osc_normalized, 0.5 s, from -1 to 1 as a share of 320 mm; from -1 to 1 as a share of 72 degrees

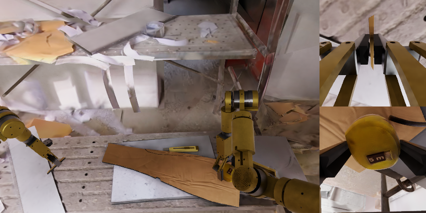R 438 -279 53, -23 -12 -97, 55 -83 -2, 72. L 511 487 60, 14 -10 -98, -56 -83 0, 6. Camera -43 3 935, 72 0 -69, -1 -100 -2

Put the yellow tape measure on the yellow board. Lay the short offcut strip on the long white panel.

[0.042, 0.162, -0.069, -0.003, 0.005, 0.111, -0.11, -0.182, 0.090, 0.005, 0.004, -0.004, 0.408, 0.97]
